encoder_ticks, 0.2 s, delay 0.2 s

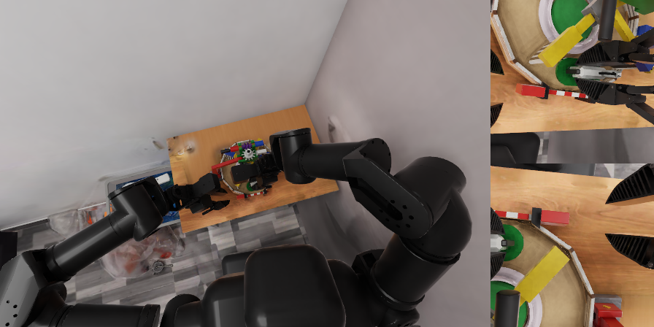R joints 28 -178 -30 -119 -102 9 28, 352 -1 82, -5 27 -96, 99 15 -1, 15. L joints -133 73 -126 -140 80 45 -24, 313 115 99, 5 -58 -81, -98 -17 6, 24. Camera 163 52 908, 31 -4 -95, -15 -99 -1
2370,27,1711,695,893,2147,2369,15,536,2874,609,451,2959,2564,1771,24

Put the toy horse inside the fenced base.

2415,71,1670,699,924,2206,2349,0,536,2874,609,451,2959,2564,1771,25
